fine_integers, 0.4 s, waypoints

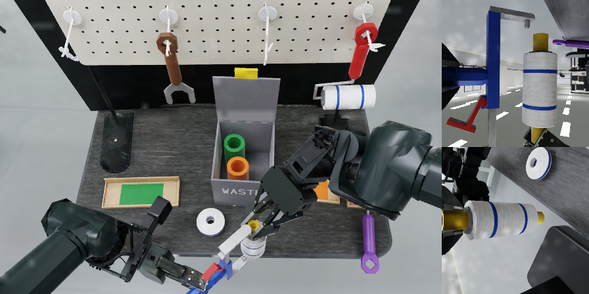R 376 -24 208, -42 60 -68, -83 -56 2, 22. L 295 78 114, -39 -92 -1, -1 0 100, 22. Camera 145 -1 865, 52 5 -85, 1 -100 -5
37560,-2370,20752,-22837,12363,10061,2201,29481,7762,11418,15540,-3155,-3062,2208

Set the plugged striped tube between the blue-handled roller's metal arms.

36673,-1275,20889,-22863,12340,10028,0,29536,7766,11456,15538,-3139,-3057,0
